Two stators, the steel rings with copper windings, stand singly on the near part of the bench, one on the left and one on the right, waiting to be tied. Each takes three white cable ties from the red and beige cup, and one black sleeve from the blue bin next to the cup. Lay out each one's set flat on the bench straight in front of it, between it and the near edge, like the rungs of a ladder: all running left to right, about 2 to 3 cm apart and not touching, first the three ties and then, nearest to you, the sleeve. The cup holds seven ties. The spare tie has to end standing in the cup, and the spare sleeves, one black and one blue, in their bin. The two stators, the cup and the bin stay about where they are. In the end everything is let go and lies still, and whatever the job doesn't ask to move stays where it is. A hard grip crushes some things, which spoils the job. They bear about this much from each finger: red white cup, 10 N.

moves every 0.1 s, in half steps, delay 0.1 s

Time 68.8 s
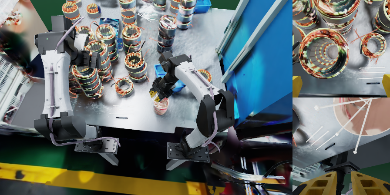C562 R514680346456589484565519426015 L439641370503588547600501493094

R521524490480536504500
R517520490484526501500
R515520491484528501500
R515522493484530503500
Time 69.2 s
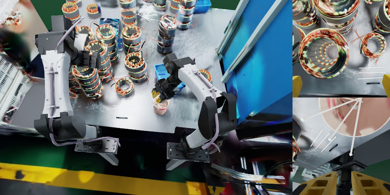C562 R516681346453587486553516417015 L439641370503588547600501493094

R515522493486526503500
R511518493488518501500
R507516493490510499500
R507516493492508499500
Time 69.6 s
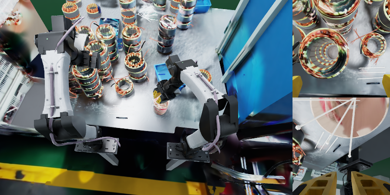C562 R517682345450586488545514412015 L439641370503588547600501493094

R509516493494506499500
R509516493494506499500
R506512495496504498500
R504508498
